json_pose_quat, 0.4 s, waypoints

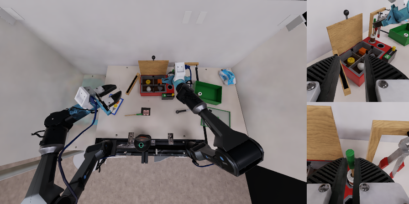R 462 -143 172, 81 8 -58, 10 -99 1, 9. L 295 164 267, 67 -69 -28, -71 -70 -1, 32. Camera 115 -16 691, 28 -1 -96, 2 -100 1
{"right": {"position": [0.462, -0.143, 0.172], "rotation": [0.018, -0.887, -0.047, -0.459], "gripper": 0.009}, "left": {"position": [0.295, 0.164, 0.267], "rotation": [0.230, 0.736, -0.312, 0.555], "gripper": 0.032}}

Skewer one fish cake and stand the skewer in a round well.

{"right": {"position": [0.462, -0.144, 0.152], "rotation": [0.019, -0.888, -0.042, -0.458], "gripper": 0.000}}
